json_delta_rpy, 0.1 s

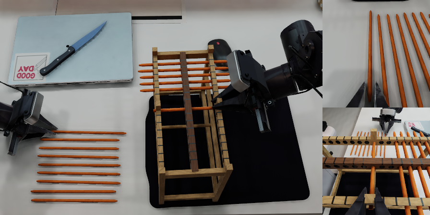R 360 -135 201, -2 86 -51, 100 1 -1, 12. L 412 244 12, -8 -81 -58, -100 8 2, 14. Camera 0 2 830, 49 -3 -87, -6 -100 1

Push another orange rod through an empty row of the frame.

{"right": {"grip": 0.00}}
